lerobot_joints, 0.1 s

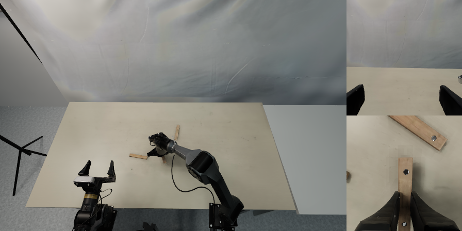R joints 48 125 -90 -5 53 30, 312 24 39, 11 4 -99, 33 -94 0, 16. L joints -3 0 0 3 5 -4, 186 290 236, 100 -3 -2, -3 -100 1, 100. Camera -99 -50 1043, 56 1 -83, 0 -100 -1
{"right_j1.pos": 47.5, "right_j2.pos": 125.1, "right_j3.pos": -90.4, "right_j4.pos": -4.7, "right_j5.pos": 52.9, "right_j6.pos": 29.6, "right_grip.pos": 16, "left_j1.pos": -2.9, "left_j2.pos": 0.0, "left_j3.pos": 0.3, "left_j4.pos": 2.9, "left_j5.pos": 4.9, "left_j6.pos": -4.0, "left_grip.pos": 100}

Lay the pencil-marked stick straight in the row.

{"right_j1.pos": 47.9, "right_j2.pos": 127.4, "right_j3.pos": -92.3, "right_j4.pos": -7.8, "right_j5.pos": 54.0, "right_j6.pos": 50.4, "right_grip.pos": 1, "left_j1.pos": -2.9, "left_j2.pos": 0.0, "left_j3.pos": 0.3, "left_j4.pos": 2.9, "left_j5.pos": 4.9, "left_j6.pos": -4.0, "left_grip.pos": 100}
